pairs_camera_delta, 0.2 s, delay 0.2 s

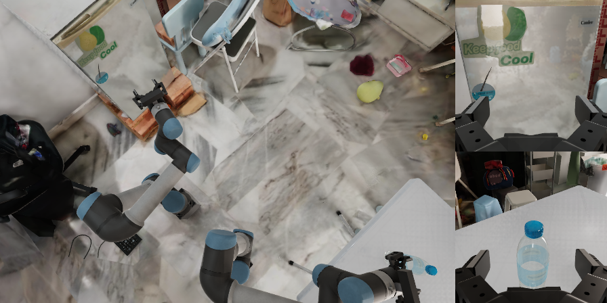R 597 397 766, 90 4 43, 8 96 -26, 85. L -372 -292 1061, -55 -73 41, 83 -54 14, 85. Camera 1843, 0 -26 -97

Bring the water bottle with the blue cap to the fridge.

R: position x=+63 y=+4 z=+20 rotation rx=+0.0 ry=+0.1 rz=-0.1 | L: position x=-98 y=-46 z=+60 rotation rx=-4.1 ry=+9.5 rz=+4.5
